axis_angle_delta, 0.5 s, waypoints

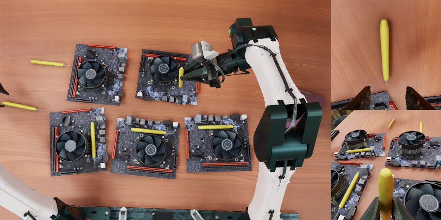R 402 -47 154, -19 92 -35, 98 14 -14, 10. L 334 484 82, 0 -25 -97, 98 -20 5, 33. Camera 148 1 863, 21 0 -98, 4 -100 1

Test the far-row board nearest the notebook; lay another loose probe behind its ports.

right position: 0.0 0.0 0.0; rotation: 0.96 -0.15 -0.22 0.1; gripper: 0.0
left position: -0.1 -0.1 -6.8; rotation: -0.74 0.63 0.25 7.7; gripper: 3.4
